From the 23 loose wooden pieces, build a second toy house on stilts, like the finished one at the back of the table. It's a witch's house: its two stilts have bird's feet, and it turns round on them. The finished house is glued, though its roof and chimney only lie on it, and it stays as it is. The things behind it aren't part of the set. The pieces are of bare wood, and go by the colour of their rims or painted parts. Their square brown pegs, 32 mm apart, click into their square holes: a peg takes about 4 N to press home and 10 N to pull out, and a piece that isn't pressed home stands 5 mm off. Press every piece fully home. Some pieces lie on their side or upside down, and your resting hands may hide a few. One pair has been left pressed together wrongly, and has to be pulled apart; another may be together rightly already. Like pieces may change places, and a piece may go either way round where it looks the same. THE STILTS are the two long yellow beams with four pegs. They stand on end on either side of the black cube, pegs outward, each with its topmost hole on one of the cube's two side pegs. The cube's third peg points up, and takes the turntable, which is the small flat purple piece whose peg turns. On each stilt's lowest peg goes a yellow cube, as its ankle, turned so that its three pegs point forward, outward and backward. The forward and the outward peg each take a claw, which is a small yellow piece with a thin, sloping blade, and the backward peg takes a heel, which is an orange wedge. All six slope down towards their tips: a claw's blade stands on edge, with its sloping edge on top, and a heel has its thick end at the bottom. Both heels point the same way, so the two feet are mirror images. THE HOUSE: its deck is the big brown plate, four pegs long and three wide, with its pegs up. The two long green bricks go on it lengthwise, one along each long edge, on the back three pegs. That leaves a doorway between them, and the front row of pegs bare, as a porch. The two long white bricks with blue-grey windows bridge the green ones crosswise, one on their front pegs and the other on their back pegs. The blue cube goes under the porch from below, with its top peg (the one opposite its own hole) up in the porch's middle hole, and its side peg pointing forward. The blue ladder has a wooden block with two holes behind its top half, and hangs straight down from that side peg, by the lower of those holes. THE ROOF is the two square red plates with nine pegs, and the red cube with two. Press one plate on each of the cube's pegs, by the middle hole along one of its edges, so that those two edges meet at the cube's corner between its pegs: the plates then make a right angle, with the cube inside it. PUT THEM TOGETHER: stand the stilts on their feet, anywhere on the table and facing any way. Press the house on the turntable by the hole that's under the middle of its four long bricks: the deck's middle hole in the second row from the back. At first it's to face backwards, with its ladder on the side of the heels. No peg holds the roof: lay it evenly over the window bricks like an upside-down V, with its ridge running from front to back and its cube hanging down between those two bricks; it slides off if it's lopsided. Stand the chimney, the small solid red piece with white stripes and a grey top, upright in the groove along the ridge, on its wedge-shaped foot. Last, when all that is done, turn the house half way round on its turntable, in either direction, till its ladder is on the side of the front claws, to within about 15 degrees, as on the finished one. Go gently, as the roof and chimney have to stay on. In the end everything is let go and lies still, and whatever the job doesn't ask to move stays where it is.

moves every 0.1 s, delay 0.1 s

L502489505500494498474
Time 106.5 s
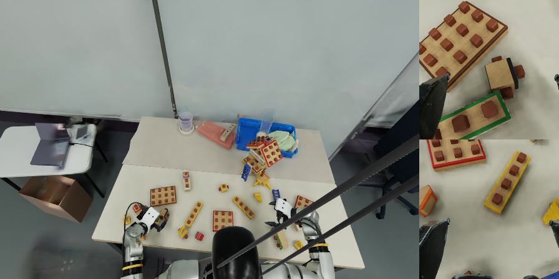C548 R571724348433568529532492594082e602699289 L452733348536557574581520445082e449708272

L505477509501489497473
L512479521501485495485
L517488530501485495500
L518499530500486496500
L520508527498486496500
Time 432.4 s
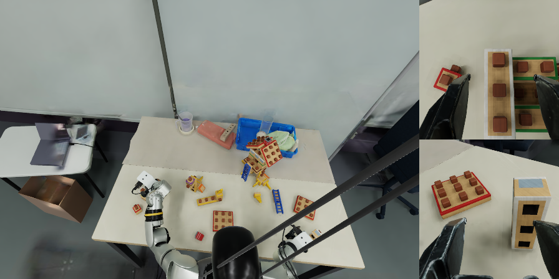C548 R612729331575532558559509419055e578717257 L433722372438571534550502587049e458703315

R505494491497505495500
R505495491497505495500
R504495491497505495500
R504495491497505495500
R503495492498505496500
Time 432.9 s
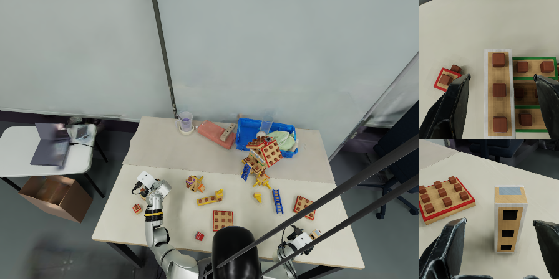C548 R613727327581529551553503415055e578717257 L433722372438571534550502587049e458703315

R503496494499503497500
R502497497e503497499
R501498498
hold
R501500498
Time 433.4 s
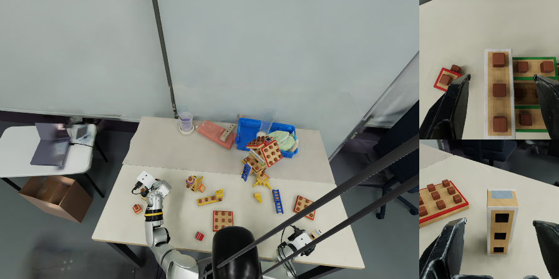C548 R614726326583528549551500414055e579717256 L433722372438571534550502587049e458703315

R502500498
R502500499
hold
hold
hold
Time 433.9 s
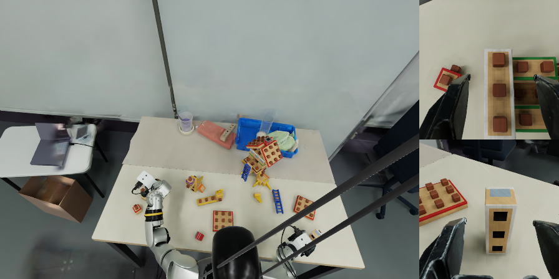C548 R614727325583528548550500414055e579717256 L433722372438571534550502587049e458703315

hold
R507502503
R515505505
R512505504
R511507505
R511506506501501501500
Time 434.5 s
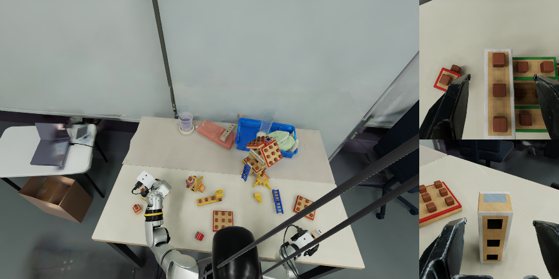C548 R618728326584527547550499413055e580717257 L433722372438571534550502587049e458703315

R512507506
R508505504
R506504504
R506502505
R507502505
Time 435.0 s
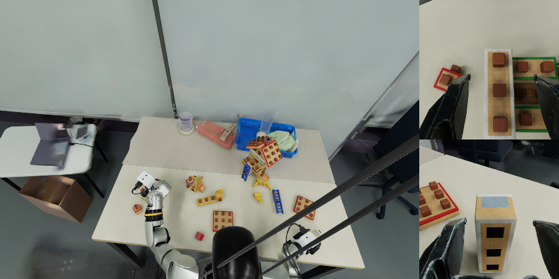C548 R622730328584527547549499413055e581718259 L433722372438571534550502587049e458703315

R506502503
R505502503
R506502504
R505502504
R503501503
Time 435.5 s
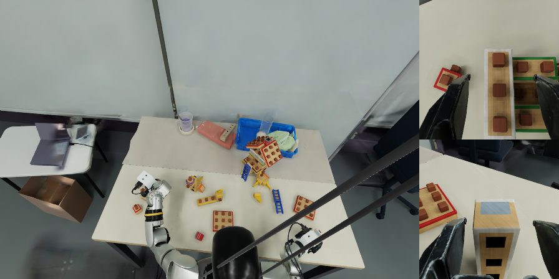C548 R624731329584527547549499413055e581718261 L433722372438571534550502587049e458703315

R501500502501500501460
R500499502501499501460
R500499501501499501460
R500500501501500501469
R500499501500500500469
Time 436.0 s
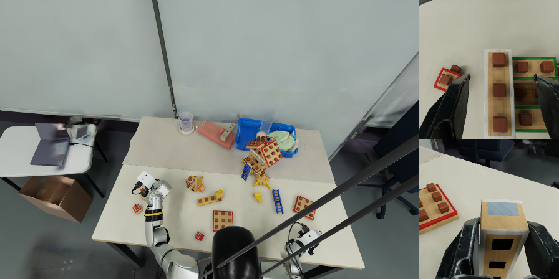C548 R625731330584527547549500413032e582718261 L433722372438571534550502587049e458703315

R500500500500500500469
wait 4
R498489501 L511495505503506499500
R497478502501499500490 L521491510507511497500
R487474508502491503490 L531488515510517495500
R479478512502484507490 L534489517511519493500
R472482515502480509490 L536489517511520492500
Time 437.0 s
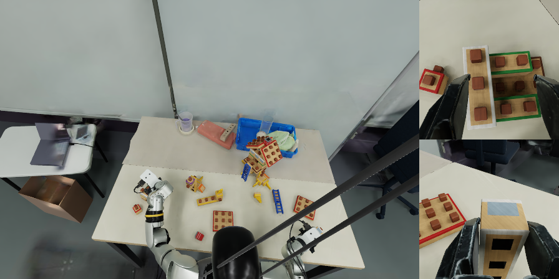C548 R622725332580528552554503416032e585715261 L439718376445569547560493580049e458704314

R469484517503479509490 L536489516510519492500
R469486518503479509490 L536490514510519491500
R469487517503479509490 L537490512510519491500
R469488517503479509490 L538491509510520491500e509509501
R469488516503479510490 L539493507510520491500e511511501
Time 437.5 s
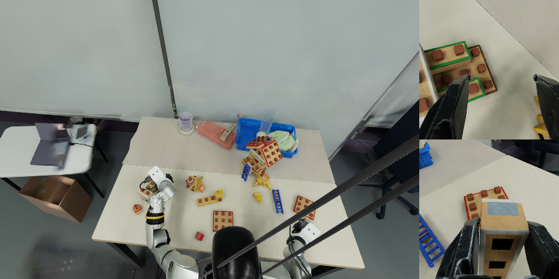C548 R609718339557534575576514436032e589709258 L453713383470565570578474558049e459705314

R468488515503479509490 L538496503509520491500
R468488513503479509490 L534495500509518492500
R467489510504480509490 L537498496509519491500
R466489509504480510490 L540498494509519489500
R465490507503479510490 L539498490509519489500e511516493
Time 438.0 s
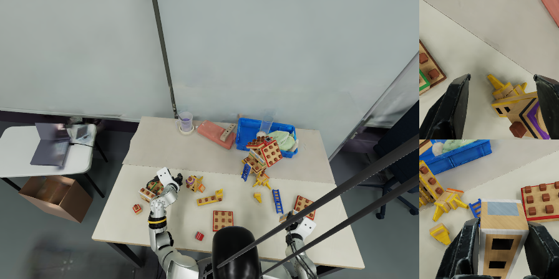C548 R595713345525536590589528464032e593704258 L469711383500556583585457530049e461710312

R465491505503479509490 L539498488508519489500e513516494
R465492501503480509490 L535498485508519489500
R464493500503480509490 L532499484508518489500
R464494497503479510490 L534499481508519488500
R464495495503479510490 L534498480508519488500
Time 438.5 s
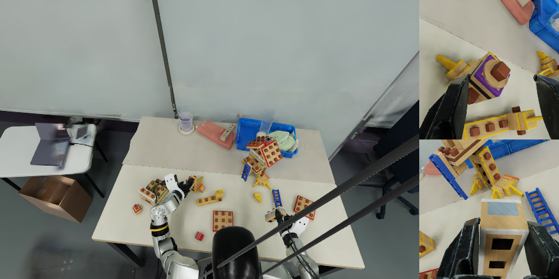C548 R579709346491532594591542494032e594702258 L484711378531543585581441501049e465716308

R465496493503480510490 L531498477508519488500
R466496493503480510490 L529499476508519488500
R465497492502480511490e502498501 L526500473507518487500
R464498491502480511490e503499504 L525500472507518487500
R465497491502480511490 L523500471507517487500
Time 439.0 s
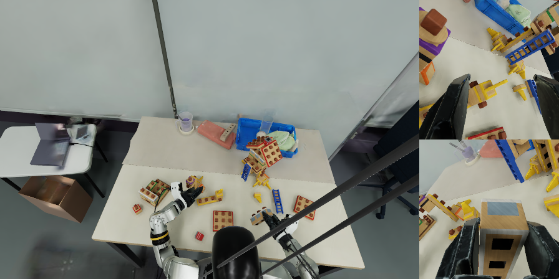C548 R563706342458524588581553524032e595701258 L496710369560525576565429472049e466721302

R466497492502480511490 L521499470507517487500e497507477
R466497492502480511490 L519500469506517487500e494505475
R465499492501480511490 L520499468506518486500
R465500493501480511490 L519498468507517485500
R464501494500480510490 L516499467507517485500
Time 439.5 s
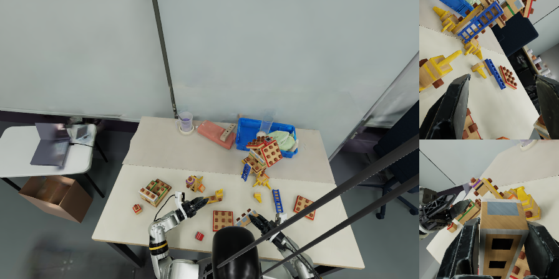C548 R548703339431510571560563549032e596704264 L503709356580503560540422451049e466723293

R464501495500480510490 L516500467506517485500
R465502497500481510490 L515500468506516486500
R476504498498487507490 L511500477503511490500
R480505500498489506490 L510500480503509491500
R481504501498489506490 L509500481503508491500
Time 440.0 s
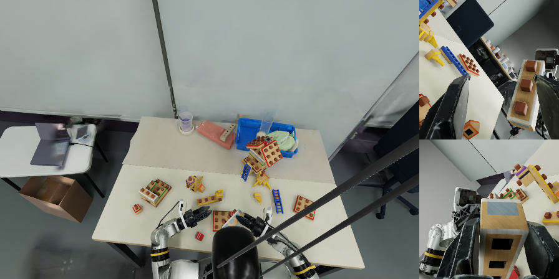C548 R534702338414498552537568563032e595710274 L508709345589483542514422439049e467725286

R481502502499489506490 L509501481502508491500
R484503501499491505490 L507501484502507492500
R490503500499494503490 L505501489500505494500
R492502501499495503490 L504502491499504495500
R492501501499495503490 L505501490499504495500
